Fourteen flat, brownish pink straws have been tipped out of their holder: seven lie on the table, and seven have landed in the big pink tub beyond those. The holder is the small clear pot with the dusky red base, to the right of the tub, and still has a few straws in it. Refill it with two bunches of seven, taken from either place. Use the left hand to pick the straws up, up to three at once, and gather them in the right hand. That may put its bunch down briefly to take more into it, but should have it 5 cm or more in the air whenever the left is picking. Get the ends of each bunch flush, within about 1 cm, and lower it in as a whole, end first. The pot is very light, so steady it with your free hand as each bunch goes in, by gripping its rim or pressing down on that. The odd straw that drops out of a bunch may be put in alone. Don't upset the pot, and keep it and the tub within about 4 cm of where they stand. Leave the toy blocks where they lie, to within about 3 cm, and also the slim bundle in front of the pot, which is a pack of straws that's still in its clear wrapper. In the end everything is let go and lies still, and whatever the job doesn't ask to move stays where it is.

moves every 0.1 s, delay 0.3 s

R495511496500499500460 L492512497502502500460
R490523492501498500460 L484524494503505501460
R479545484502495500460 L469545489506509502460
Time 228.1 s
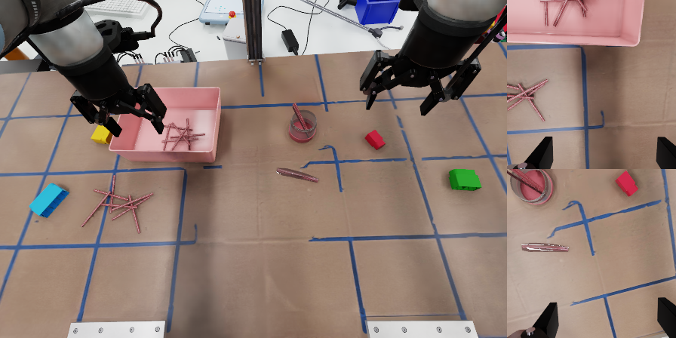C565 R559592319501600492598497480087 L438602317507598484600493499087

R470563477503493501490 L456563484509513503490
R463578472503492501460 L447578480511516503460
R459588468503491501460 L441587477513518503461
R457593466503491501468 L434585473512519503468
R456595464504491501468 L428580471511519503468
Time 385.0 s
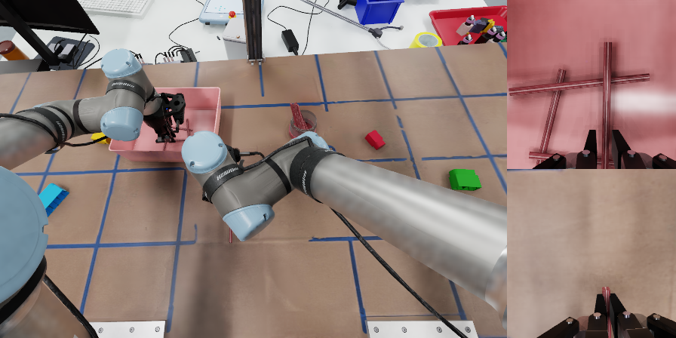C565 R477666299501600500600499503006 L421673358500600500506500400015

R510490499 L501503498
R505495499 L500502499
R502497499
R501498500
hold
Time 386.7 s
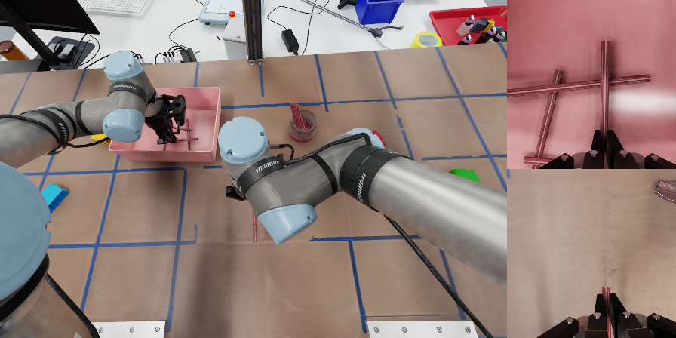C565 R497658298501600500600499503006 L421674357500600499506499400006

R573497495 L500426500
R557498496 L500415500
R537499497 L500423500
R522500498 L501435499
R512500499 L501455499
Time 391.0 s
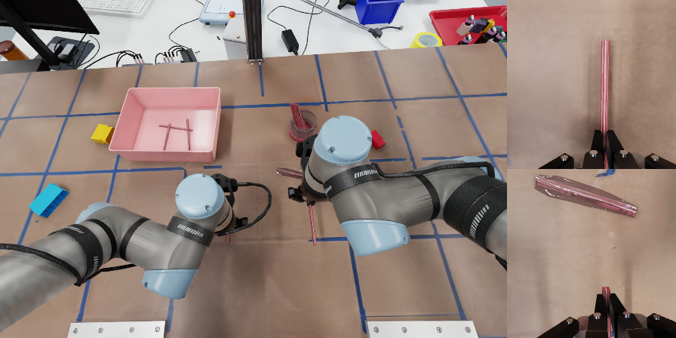C565 R530656296500600500600500503006 L472674281500600500600500502006

hold
hold
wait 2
L500498500500500500514
L500497500500500500510
L499486503500500500510
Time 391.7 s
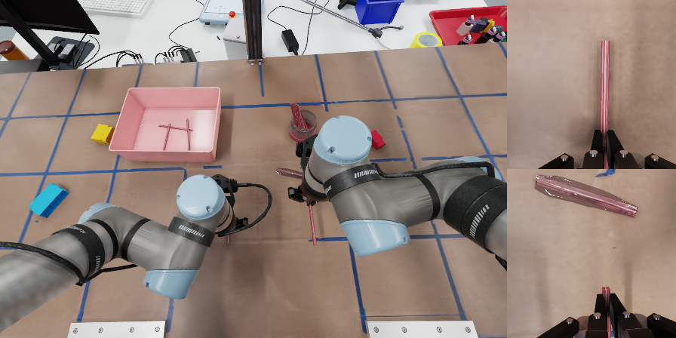C565 R530656296500600500600500503006 L472675281500600500600500502006

L497474506500500500510
L486457524500499500500
L475443542500497500500
R493501500 L465432559500496500500
R487503500 L458425570500495500500
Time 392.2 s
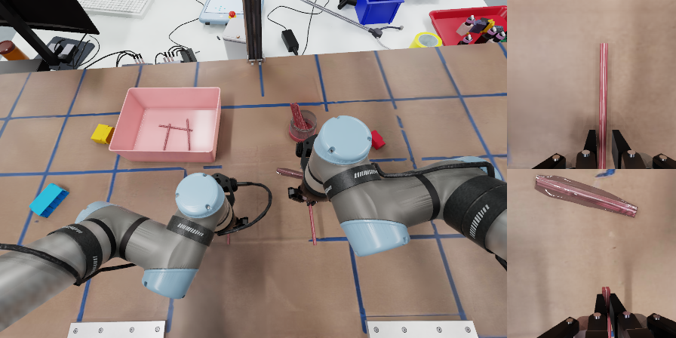C565 R530656296500600500600500503006 L472671282500600500600500502015

R460509500 L453427578501495500500
R435514500 L450430583501495500500
R412519500 L445448590501494500500
R397522499 L441465595500494500500
R392523499 L438482600500494500500
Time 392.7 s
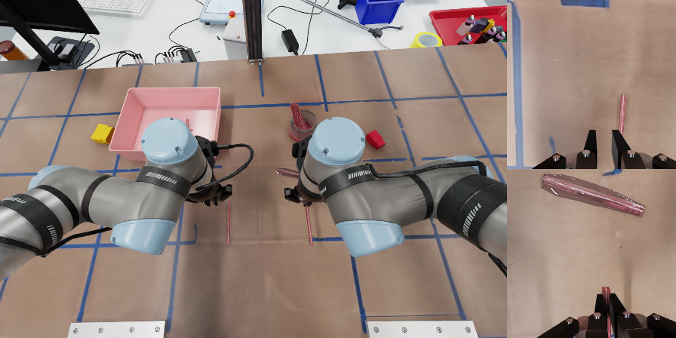C565 R524658296500600500600500503006 L461651301500600500600500507015

R391524498 L437493602500494500500
R403526498 L439499599500495500500
R416527498 L442501595500495500500
R435526498 L452502578500496500500
R451523498 L461502561500497500500
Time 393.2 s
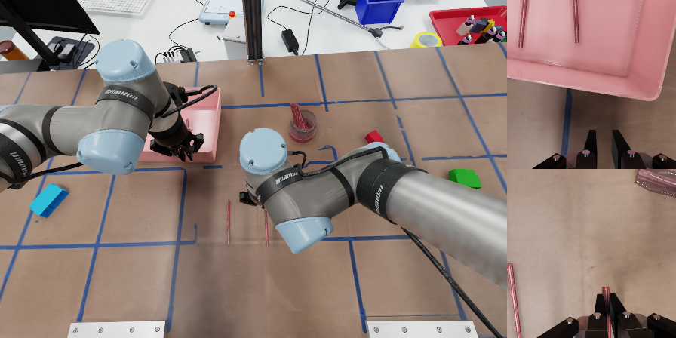C565 R493664296500600500600500503006 L444643331500600500599500513015

R468516499 L474502540
R481511500 L484501524
R490506500 L491501513
R495503500 L495501506
R498502500 L497501503
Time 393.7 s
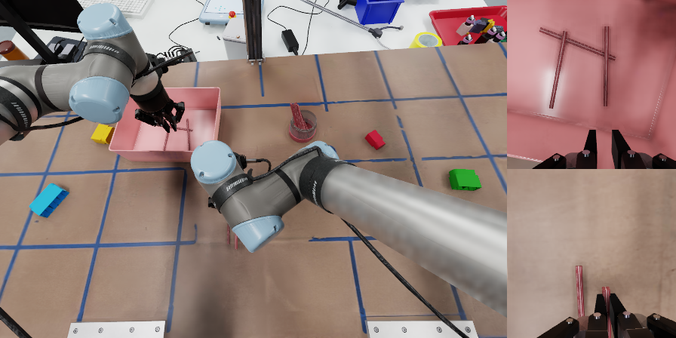C565 R477671295500600500600500503006 L432643350500600500599500516015

L498500502
hold
hold
hold
hold
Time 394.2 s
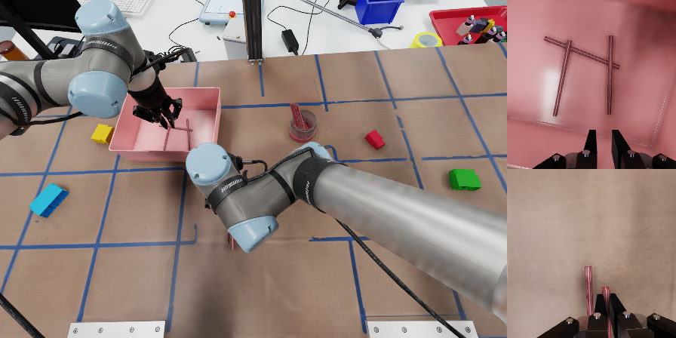C565 R476671295500600500600500503006 L430644352500600500599500516015

hold
R496500505 L503509500
R491501509 L504518501
R488502513 L507535503
R486504514 L510550504
R489505511 L512558504
R492506508 L513562505
R495505504 L512553504
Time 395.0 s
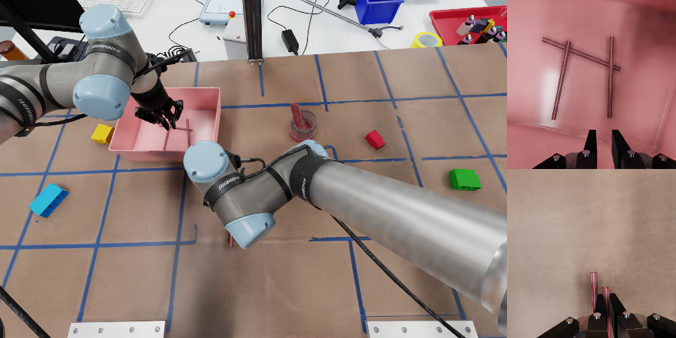C565 R474672298500600500600500503006 L431649353500600500599500517015

R498503502 L510544503
R499502501 L507529501
L505518500
L503510500
L502505499
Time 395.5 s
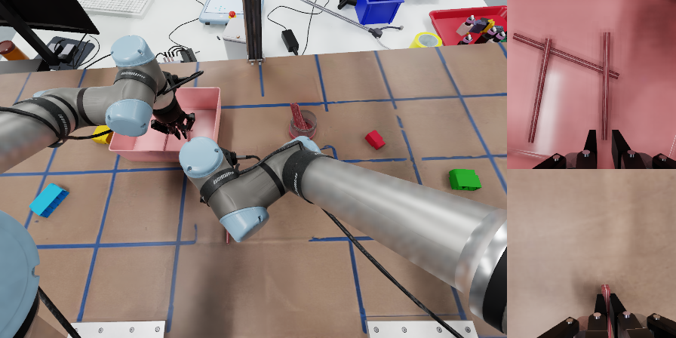C565 R472673300500600500600500503006 L434664354500600500599500517015

L502503499
L501502499
hold
hold
hold
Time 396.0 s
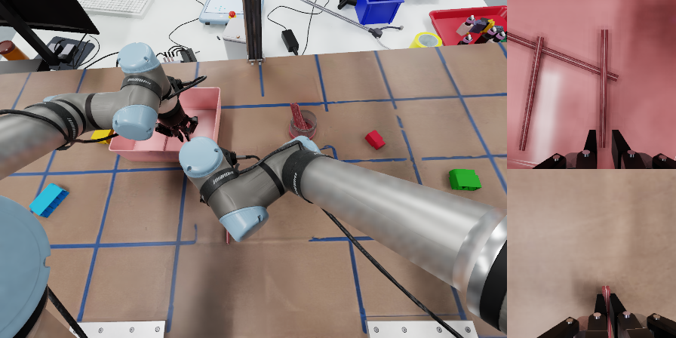C565 R472673300501600500600499503006 L435667354500600500599500517015

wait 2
R500500499500500501514
R500500499500500501505
R500501499500500501505
R500502500500500500505
R500503500
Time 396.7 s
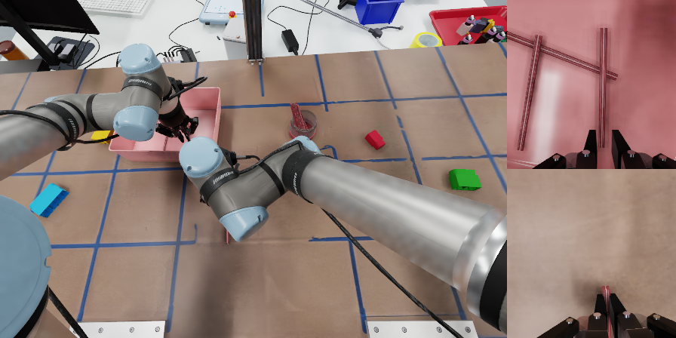C565 R472673300500600500600500503006 L435667354500600500599500516015

R500504500
R500504500
R500504500
R500503500
R500502500
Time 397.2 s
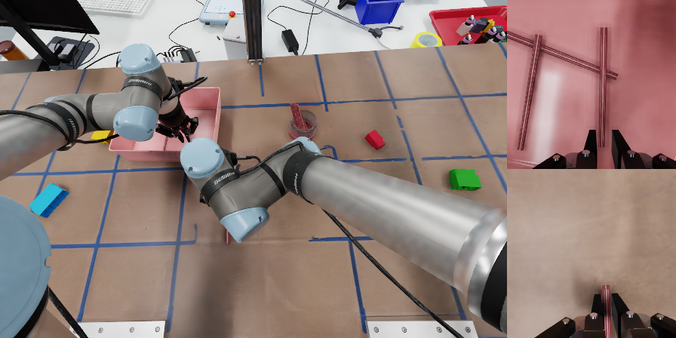C565 R472674300500600500600500503011 L435667354500600500599500516015

hold
hold
hold
hold
hold
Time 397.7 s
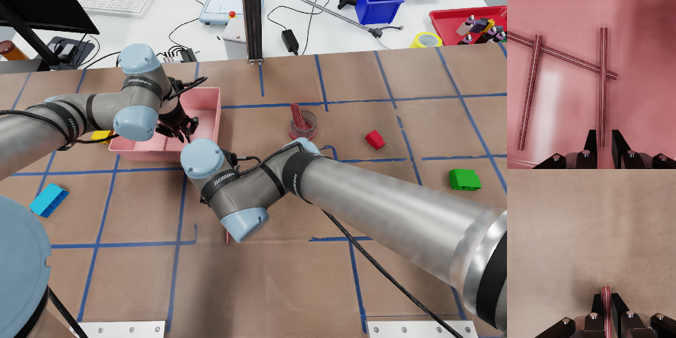C565 R472675299500600500600500503011 L435667354500600500599500516015

R500500500500500500492 L500504500
R500500500500500500492 L500508500
R500499500500500500492 L500514500
R500498500 L500520499
R503487500 L500522498
R506476500 L500521499
R522462499 L501518499
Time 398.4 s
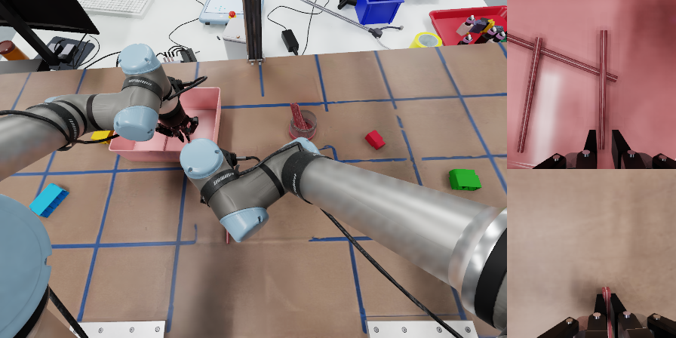C565 R472675300500600500600500503006 L435668355500600501599500516015

R537452498 L501514499
R541455497 L501511498
R540461496 L501508498
R529473497 L501506498
R519483498 L500504498
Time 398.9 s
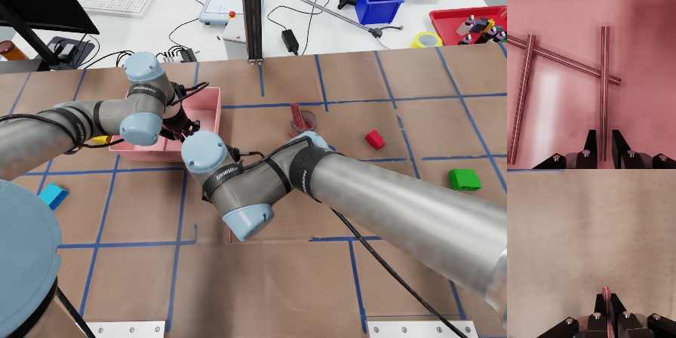C565 R476667300500600500600500503006 L435672355500600501599500516015

R511491498 L500504498
R506495499 L500503498
R502498499 L500502499
L500501499
hold
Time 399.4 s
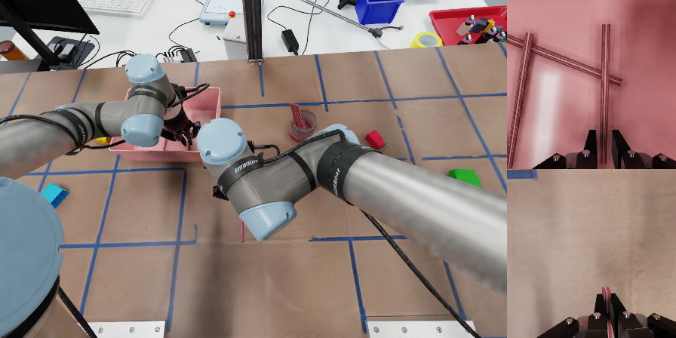C565 R484659299500600500600500503006 L435674354500600500599500516015

R498502500
R498502500
R498502500
R498502500
hold
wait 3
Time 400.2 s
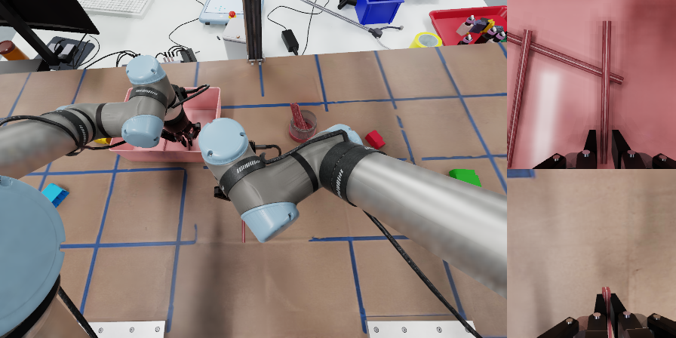C565 R484659298501600500600500503006 L435674354500600500599500516015

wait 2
R513499500 L500499500500500500488
R526498499 L500499500500500500488
R552497497 L500499501500500500488
R573496496 L500500501
R590496494 L500492501
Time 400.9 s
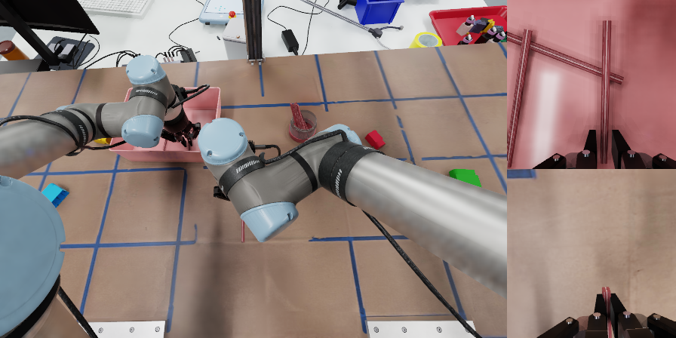C565 R485659299500600500600500503006 L435674354500600500599500516015

R599496494 L500484501
R597496493 L500462500
R593496493 L500443500
R575497494 L500427500
R558498494 L501417500
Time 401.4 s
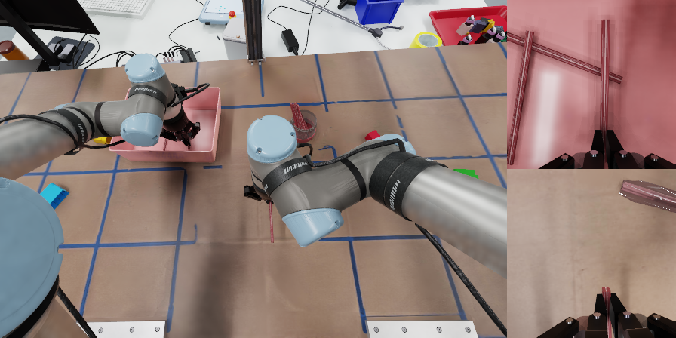C565 R506657298500600500600500503006 L435672354500600500599500516005

R538499496 L501425500
R523500497 L501437499
R512500498 L501457499
R506500498 L501474499
R503500498 L501486499
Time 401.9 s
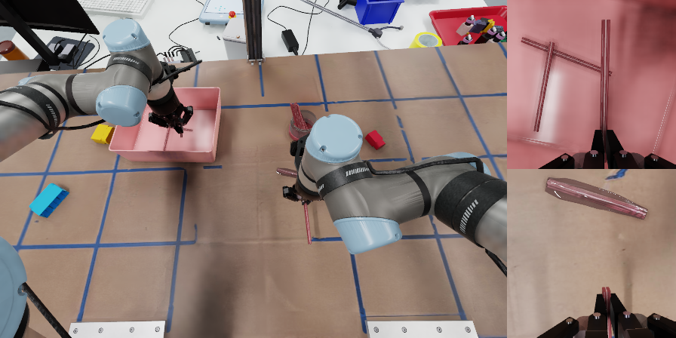C565 R527656297500600500600500503006 L435652354500600500599500517005

R502500499 L500493500
L500497500
hold
hold
hold
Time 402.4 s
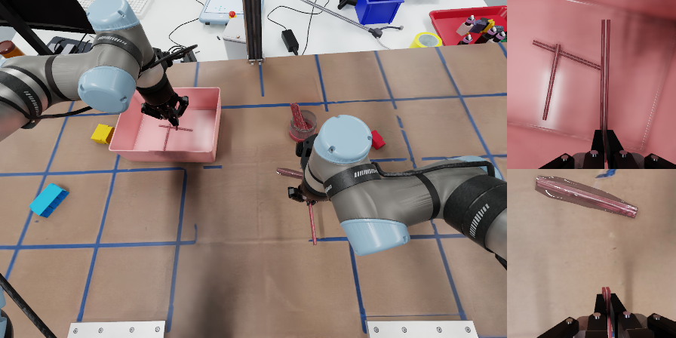C565 R530656296500600500600500503006 L435643354500600500599500517005

hold
L507501487
L513501475500501500495
L525501450499502500495
L534501430499503500495
L542501414498504500495
L546501404498505500495
L548504399498505500495
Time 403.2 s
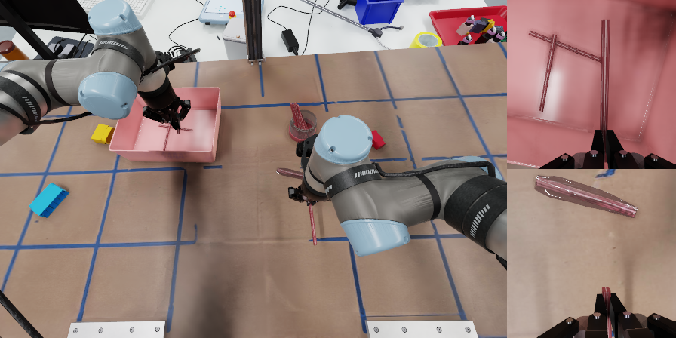C565 R530656296500600500600500503006 L439643347500600500599500515005

L548507397498505500495
L547522401499505500495
L545536404499505500495
L543548408499505500495
L542557410498505499495
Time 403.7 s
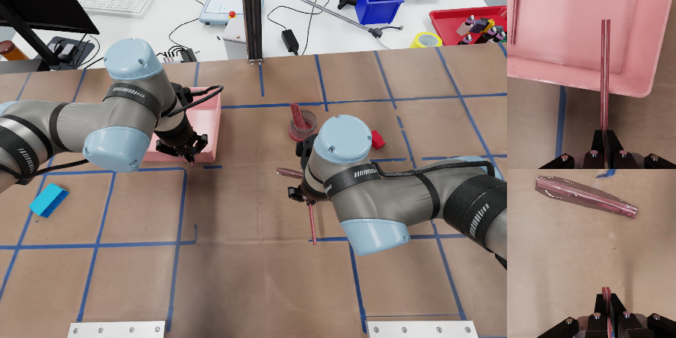C565 R530656296500600500600500503006 L453644318500600498599500510005

L540559414498505499495
L538559417498505500495
L532554431499504500495
L525548444499503500495
L516541462
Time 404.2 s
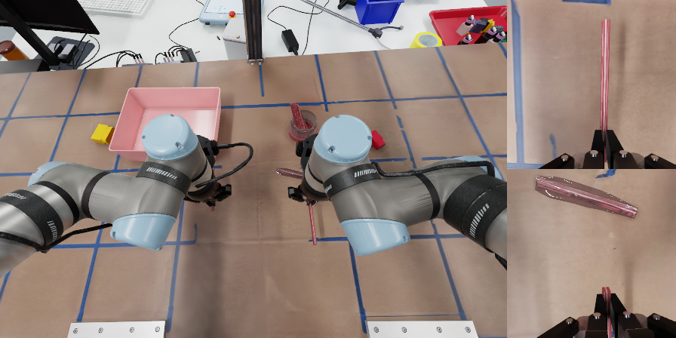C565 R530656296500600500600500503006 L466659291500600497600500505005

L510535476
L505526487
L502520493
L501513496
L500508497
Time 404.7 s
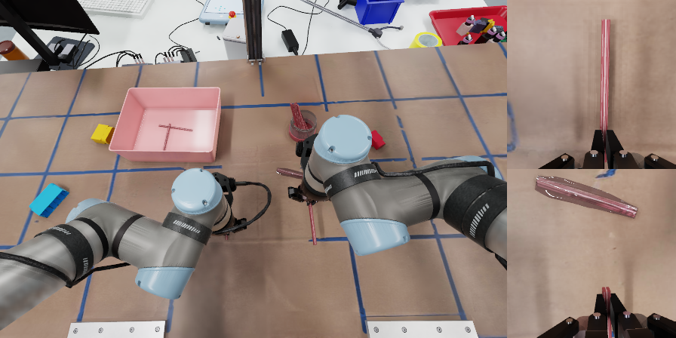C565 R530656296500600500600500503006 L472671279500600496600500503005

L500505498
L500503498
L500502499
L500502499
L500502499
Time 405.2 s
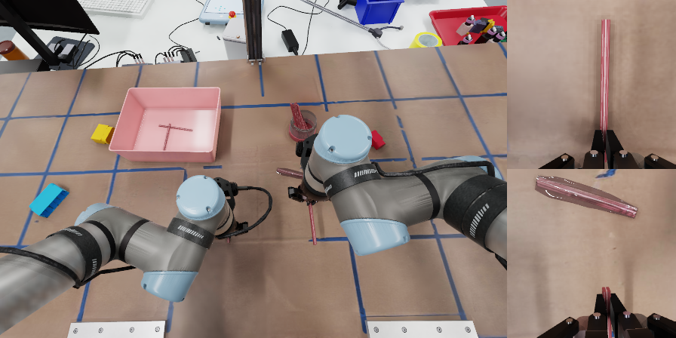C565 R530656296500600500600500503006 L472674278500600496600500502005

hold
hold
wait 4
L500498500500500500514
L500497500500500500510
L498487502500500500510
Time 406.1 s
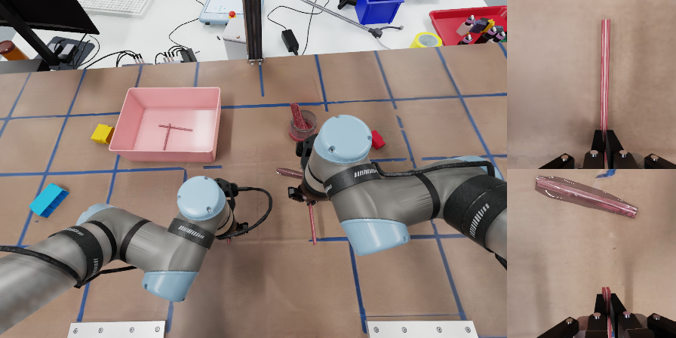C565 R530656296500600500600500503006 L472675277500600496600500503005

L497476505500500500510
L485461522501501500500
L472450537
L459440553503502500500
L450435563503502500500
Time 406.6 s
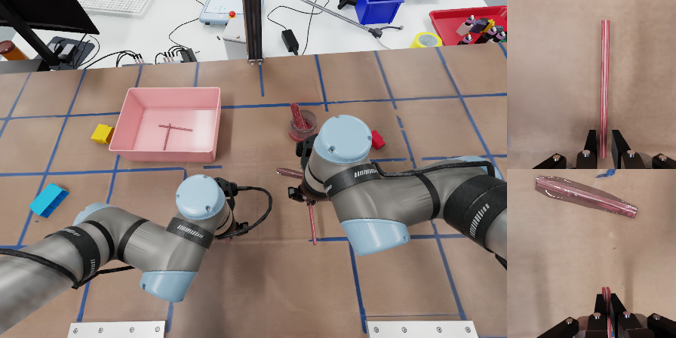C565 R530656296500600500600500503006 L472672278500600495600500502015

R490502499 L444432570504502500500
R480504499 L441430573504502500500
R453510499 L437443578503503500500
R429515500 L434455582502503500500
R409519499 L430472586501503500500
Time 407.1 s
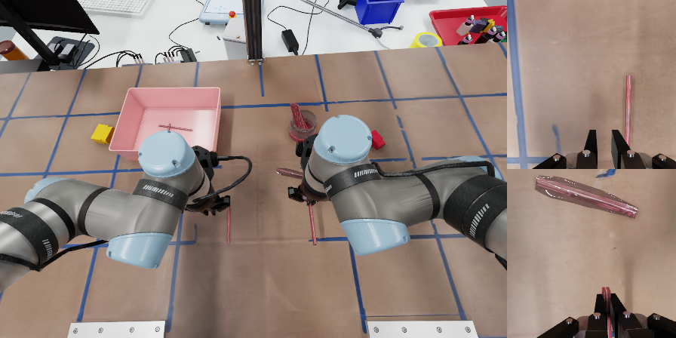C565 R529657296500600500600500502006 L461656293500600498600500501015

R396522499 L427485589
R393523498 L425493591500502500500
R394524498 L424498593500502500500
R407525498 L427501589
R419527498 L431502584500502500500
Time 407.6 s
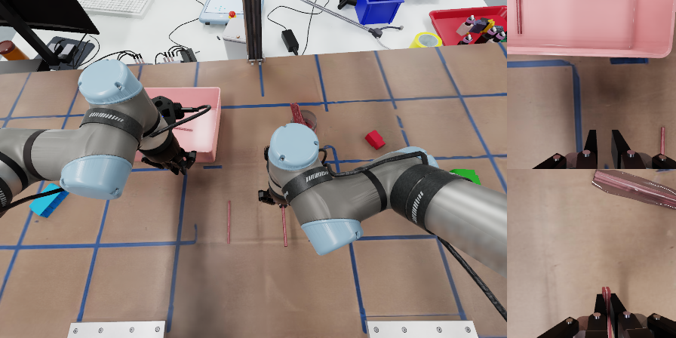C565 R505661296500600500600500502006 L439643320500600500600500498015

R438525498 L444502568
R453522499 L455502553
R469516499 L470501535
R481510500 L482501521
R489506500 L490500511
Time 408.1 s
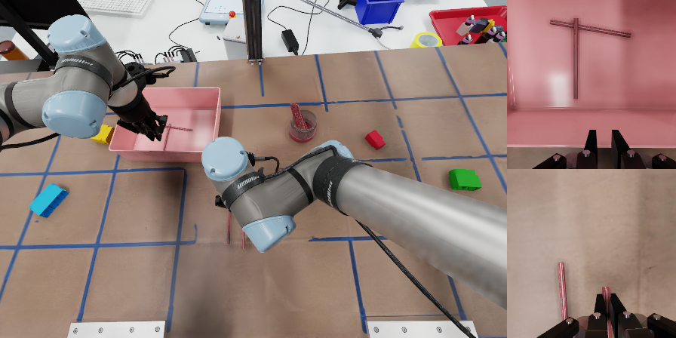C565 R481669295500600500600500502006 L420643345500600500600500496015

R494503500 L494500506
R497502501 L497500503
L498500502
hold
hold
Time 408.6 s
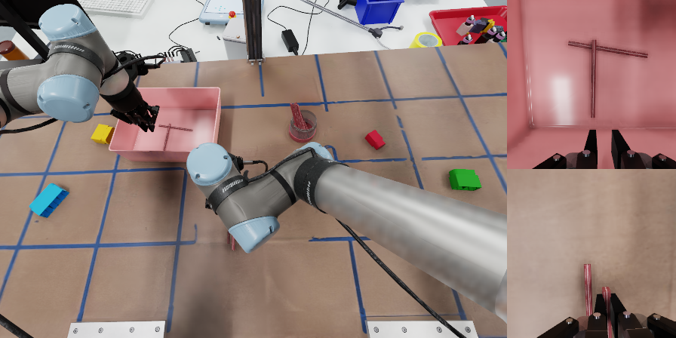C565 R476671295500600500600500502006 L416643350500600500600500495015

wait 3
R497500504 L499515499
R492500509 L498529499
R489502513 L496551499500501500500
R486504515 L495569498
R489505512 L496568498
R492506508 L496561498
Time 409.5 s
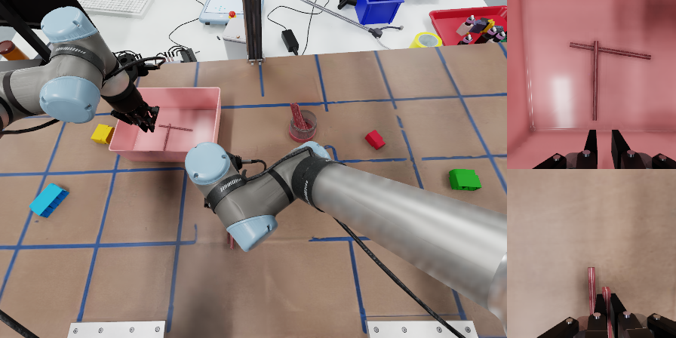C565 R475671296500600500600500503006 L415646350500600500600500495015

R495505504 L498543498
R498504502 L499527498
R499502500 L499515499
L500508499
L500503499
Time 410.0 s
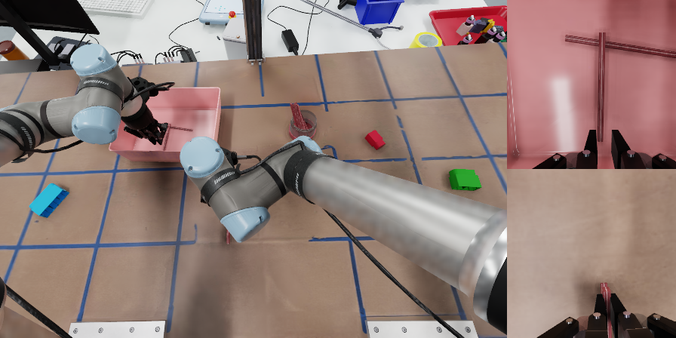C565 R472673300500600500600500503006 L414664350500600500600500495015

hold
hold
L500497500
L500497500
L500497500
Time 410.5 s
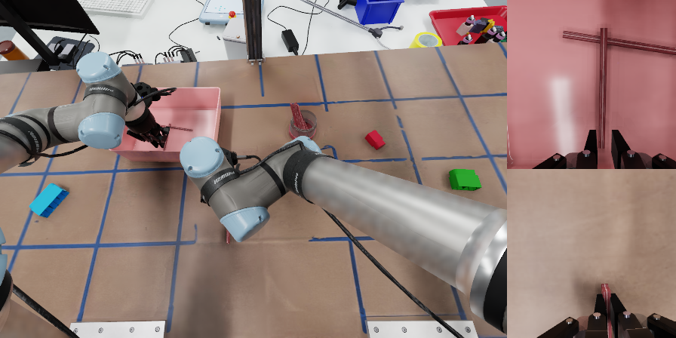C565 R472673300500600500600500503006 L414667350500600500600500495015

L500497501
L500498501
L500498502
hold
hold
hold
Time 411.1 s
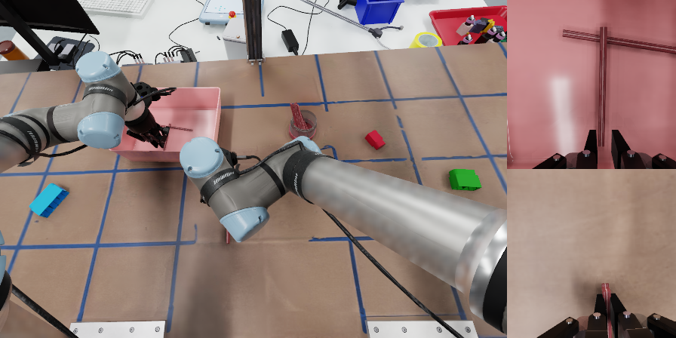C565 R472673299500600500600500503006 L414667349500600499600500495015

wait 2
R500500501500500500505
R500500501500500500505
R500502500500500500505
R500503500500500500505
R500504500
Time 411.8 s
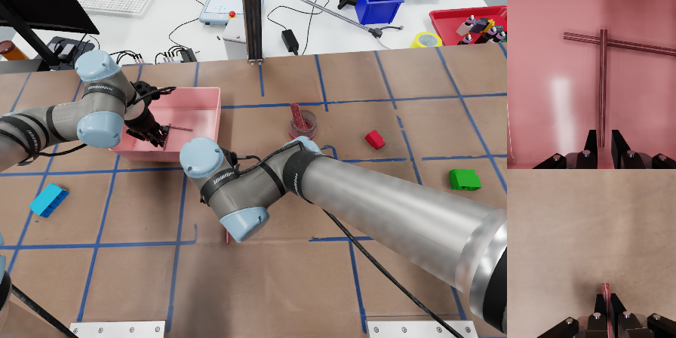C565 R472673300500600500600500503006 L414666350500600500600500495015

R500505500
R500504500
R500503500
R501502499
R501502499
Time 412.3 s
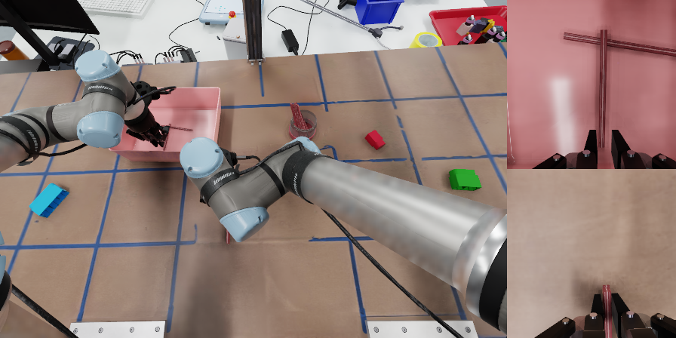C565 R472674300500600500600500503011 L414667350500600500600500495015

hold
hold
hold
hold
hold
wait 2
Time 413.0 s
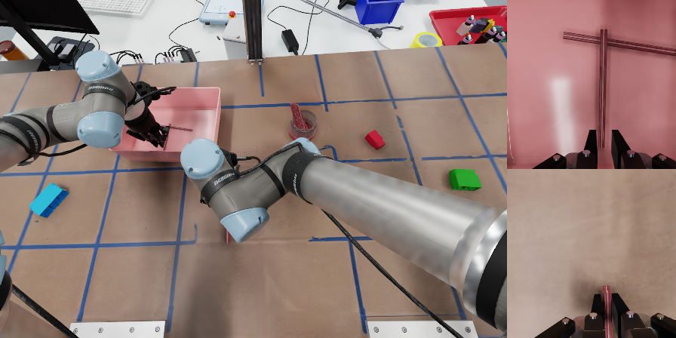C565 R472675300500600500600500503011 L414667350500600500600500495015

R500499500500500500492 L500504500
R500499500500500500492 L500508499
R500499500500500500492 L500514499
R500498500 L500519500
R502487500 L500520500
R505476500 L500519500
R521462499 L500515500
R535451499 L500512500
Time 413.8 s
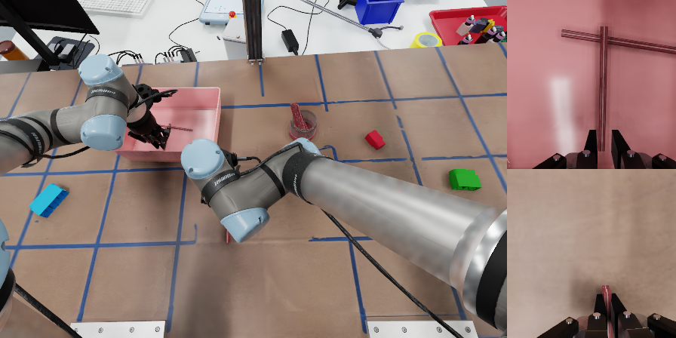C565 R472675299501600500600499503007 L414670350500600499600500495015

R539454498 L500508500
R539460497 L499505500
R528472497 L499502500
R518483498
R510491499
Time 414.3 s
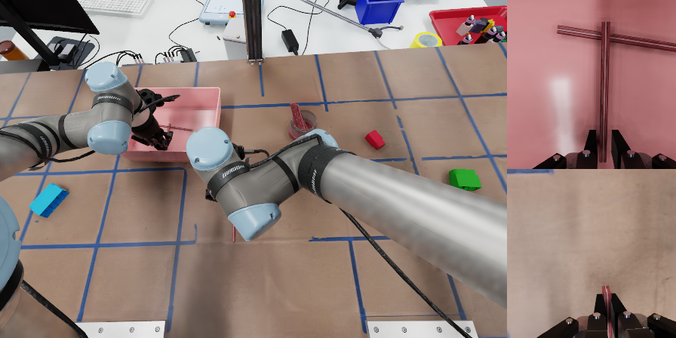C565 R480663299500600500600500503007 L414674349500600499600500495015

R505495499
R502498499
hold
hold
hold
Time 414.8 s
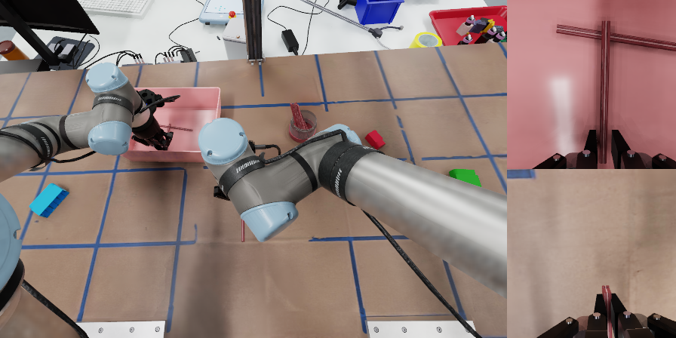C565 R484659299500600500600500503007 L414674349500600499600500494015

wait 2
R512499500 L501500500500500500488
R524499499 L501500500500500500488
R550498498 L501500500500500500488
R571497497
R588496496 L501492500
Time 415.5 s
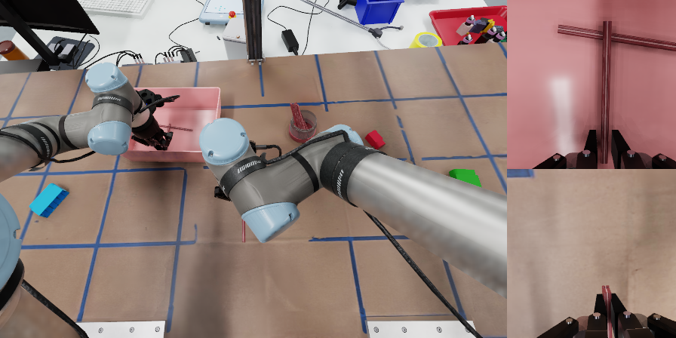C565 R486658298500600500600500503007 L413674349500600500600500495015

R598496495 L501484500
R596496495 L500462500
R592496494 L500440501
R574497495 L500424501
R557498496 L500414501
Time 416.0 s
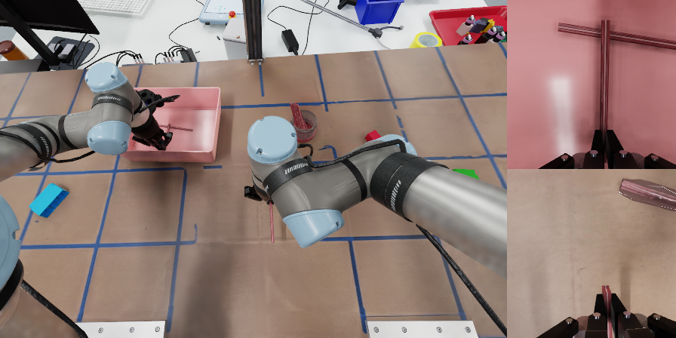C565 R509657298500600500600500503007 L413672349500600499600500495005

R537499497 L500423501
R522499498 L500434500
R512500499 L500454500
R506500500 L500471500
R502500500 L500483500
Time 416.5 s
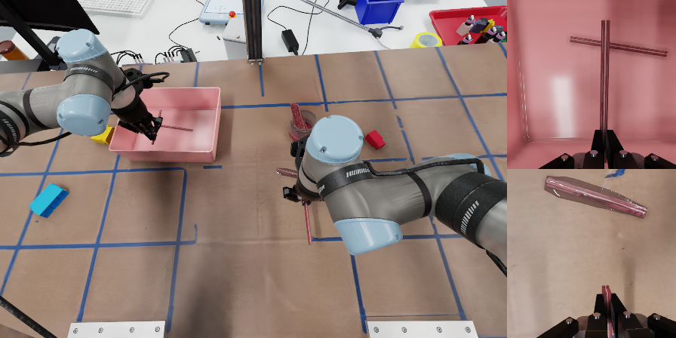C565 R528657296500600500600500503007 L413651349500600499600500495005

L500490501
L500494501
L500496501
hold
hold
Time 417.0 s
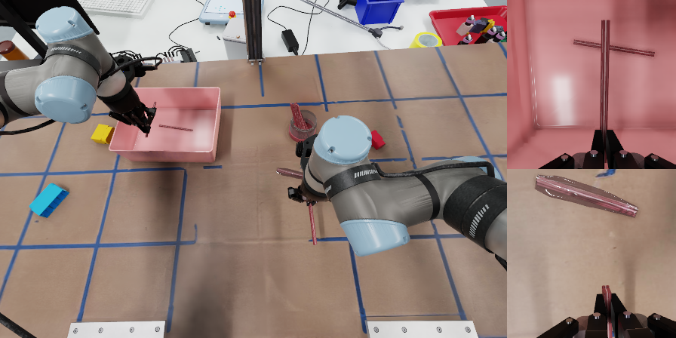C565 R530656296500600500600500503007 L413644349500600499600500495005

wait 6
L501502499
L501502499
L510502487
L519501476
L537500454500499500495
L552498436500498500495
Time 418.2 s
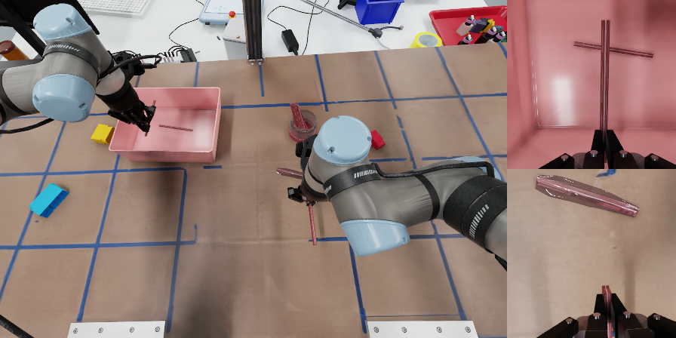C565 R529656296500600500600500503007 L414643350500600500600500494005

L563498422
L570498413499497501495
L573500409499497501495
L574502407499497501495
L571516410499497500495
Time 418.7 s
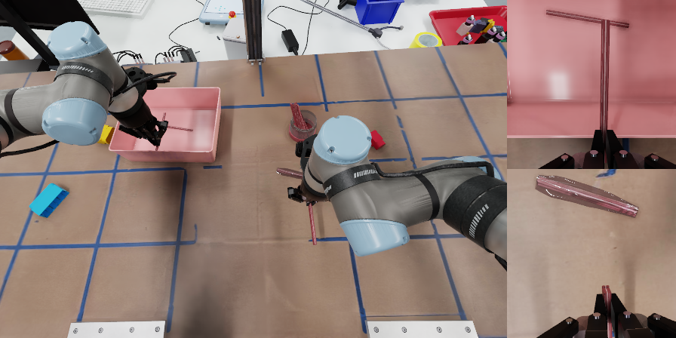C565 R529656296500600500600500503007 L428644333500600499600500496005

L569530412500497500495
L566543416500497500495
L565552417500497500495
L563556420499497500495
L562557422499497500495
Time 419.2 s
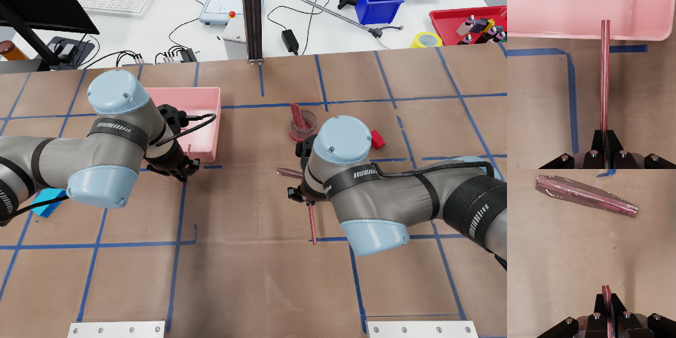C565 R529656296500600500600500503007 L448647308500600498600500498005

L552553433
L544549444
L529541461
L518535476
L510526487
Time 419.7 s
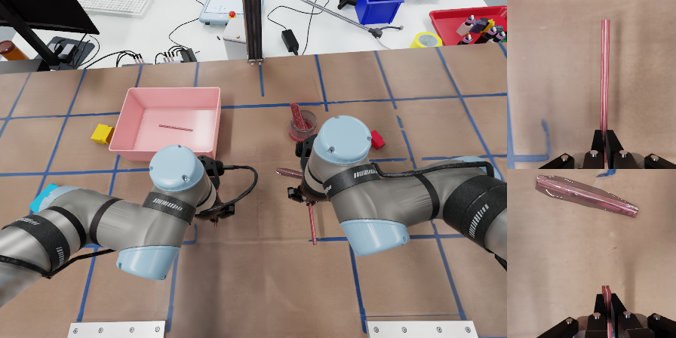C565 R529656296500600500600500503007 L466664285500600497600500501005

L505519494
L502512497
L501507499
L501503500
hold
